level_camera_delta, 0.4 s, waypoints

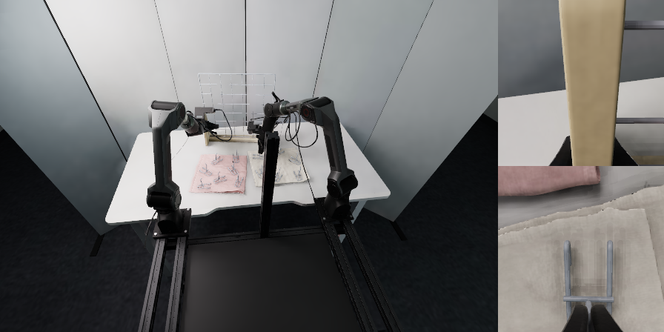R 59 730 857, -20 98 -8, 9 10 99, 2. L -227 670 994, 2 49 87, 100 -1 -2, 11. Camera 780, 0 70 72, 100 0 0

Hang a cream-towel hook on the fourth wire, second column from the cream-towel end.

R499485496499499500498 L500503497498501501489
